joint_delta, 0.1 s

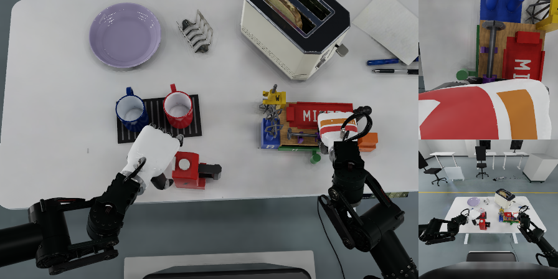R joints 18 -10 66 93 -135 44 -43, 435 -241 80, 11 21 -97, 99 -2 11, 15, tips -49 112 194, -57 150 212, -55 106 159, -75 108 152, -96 111 146. L joints -61 41 0 -116 100 -1 44, 365 104 170, -5 -50 -86, 96 -27 10, 73, tips 32 91 188, 35 193 196, 42 129 142, 58 138 132, 77 146 123. Camera 166 35 1075, 26 -1 -97, -3 -100 0

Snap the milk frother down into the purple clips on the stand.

R498499497495498494503486t500500500i500500500 L501500499500500499500506t500500500i500500500r500500500
